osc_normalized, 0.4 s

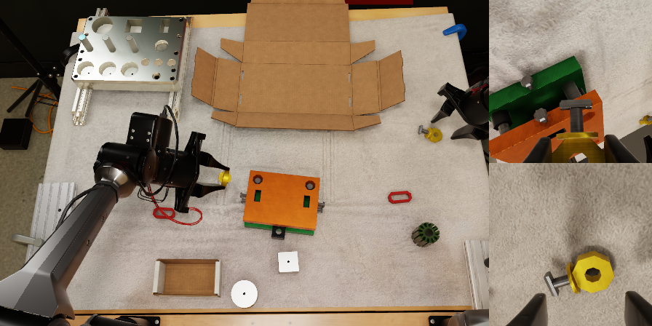R 402 -328 58, 9 29 -95, -59 -76 -28, 46. L 285 129 104, 12 -67 -73, 89 -25 38, 30. Camera 11 33 853, 37 6 -93, 0 -100 -7

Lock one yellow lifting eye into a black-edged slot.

[0.000, -0.005, 0.004, 0.073, 0.118, -0.405, 0.09, -0.060, -0.182, 0.049, -0.157, 0.365, 0.085, 0.86]
